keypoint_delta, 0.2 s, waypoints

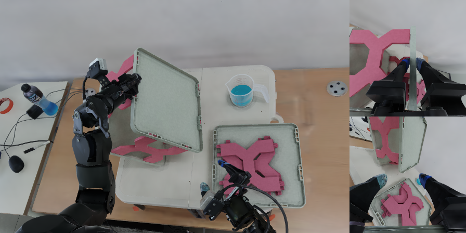R -91 798 261, -52 14 84, 65 -58 50, 75. L -270 663 504, 32 50 80, 85 -52 -1, 14. Camera 993, -20 86 48, 97 23 0

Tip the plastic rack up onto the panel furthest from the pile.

R486505511498493498479485490 L468505500496497501522487500
